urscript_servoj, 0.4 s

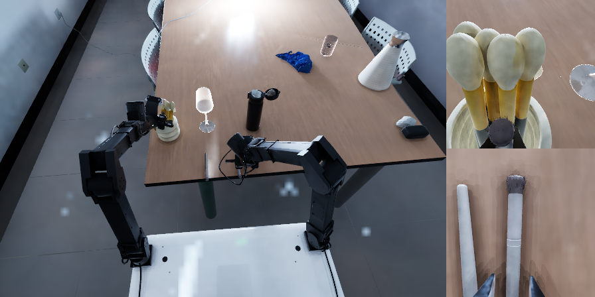R joints 38 106 64 -29 17 39, 334 -100 20, 41 -4 -91, -6 -100 2, 24. L joints -2 108 78 -8 19 15, 522 237 133, 73 -34 -59, -42 -91 1, 10. Camera -179 22 881, 57 -3 -82, -8 -100 -2
servoj([0.6677, 1.8435, 1.1189, -0.5131, 0.2931, 0.6815]) # right
rq_move(185) # right
servoj([-0.0333, 1.8850, 1.3673, -0.1337, 0.3253, 0.2542]) # left
rq_move(227) # left

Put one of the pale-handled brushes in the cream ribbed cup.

servoj([0.6621, 1.8620, 1.1155, -0.4856, 0.2871, 0.6772]) # right
servoj([-0.0323, 1.8908, 1.3188, -0.0758, 0.3304, 0.2556]) # left
rq_move(255) # left
